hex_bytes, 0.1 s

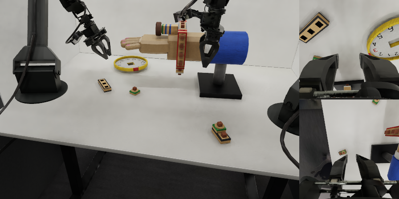R 166 262 661, -11 99 -6, 20 8 98, 27. L -185 361 982, 45 89 -6, 21 -4 98, 35. Camera 476, 0 52 86, 100 0 0

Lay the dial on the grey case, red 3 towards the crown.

80E7F57F77CE7D97899347BA8878B27FC7E47DB7EE
